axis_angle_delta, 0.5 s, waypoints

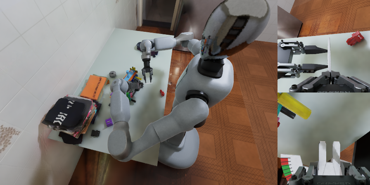R 318 -123 204, -37 67 -65, -82 -56 -11, 39. L 342 -66 233, -25 -74 -63, -38 67 -64, 4. Camera 134 540 1041, 21 -53 -82, -93 -38 0

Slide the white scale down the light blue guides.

right position: 0.2 -0.2 0.1; rotation: -0.91 -0.33 -0.23 0.2; gripper: 5.9
left position: 0.0 0.0 0.0; rotation: 0.54 0.48 -0.69 0.1; gripper: 0.0
